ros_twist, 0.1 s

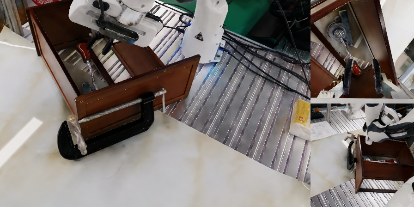R 440 -157 260, 9 -44 -89, 55 -73 41, 32. Camera 886 203 776, -57 -22 -79, -49 86 11

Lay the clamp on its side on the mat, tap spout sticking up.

twist: {linear: {x: 0.097, y: 0.113, z: -0.011}, angular: {x: -0.38, y: -0.33, z: -1.13}}
gripper: {position: 0.032}
